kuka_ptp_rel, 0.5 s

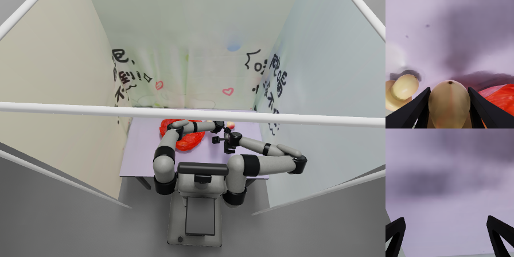R joints -55 74 -74 -142 -6 59 -58, 306 -182 151, 1 -1 -100, 100 -1 1, 89. L joints -61 -5 -82 -71 -24 48 -73, 467 -92 90, 14 16 -98, -90 43 -6, 41. Camera -198 27 1230, 50 2 -86, 5 -100 0

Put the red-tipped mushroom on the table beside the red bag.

L: PTP_REL {A1 8.35, A2 -5.85, A3 0.79, A4 12.61, A5 -4.97, A6 -8.06, A7 5.08}
L: GRIP(34.1)
